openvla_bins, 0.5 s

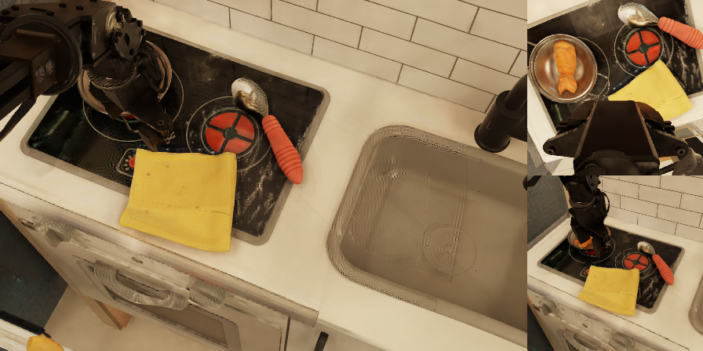R -116 -51 605, 4 34 94, 75 61 -26, 47. Camera 666, 0 -44 -90

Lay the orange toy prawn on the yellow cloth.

111 92 150 132 142 127 210
